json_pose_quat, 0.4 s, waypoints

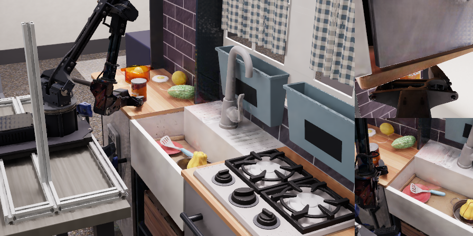R 239 155 154, 73 66 -17, -67 74 1, 53. Camera -195 -1134 697, 37 83 -41, 91 -41 0
{"arm": {"position": [0.239, 0.155, 0.154], "rotation": [0.599, -0.273, 0.715, 0.236], "gripper": 0.053}}

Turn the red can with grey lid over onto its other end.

{"arm": {"position": [0.265, 0.176, 0.165], "rotation": [0.637, -0.258, 0.683, 0.246], "gripper": 0.049}}
